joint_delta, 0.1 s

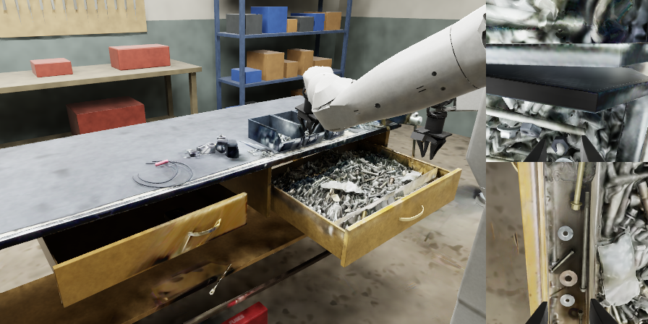R joints -9 -63 33 110 28 -33 79, 429 -340 -13, 0 1 -100, 100 1 0, 27. L joints 58 8 -63 -53 -21 40 63, 760 -67 43, 24 -18 -95, -97 -10 -23, 22. Camera -175 888 479, 75 -52 -40, -57 -82 0

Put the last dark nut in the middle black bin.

R500500500500500500500499 L501499499500499498501499
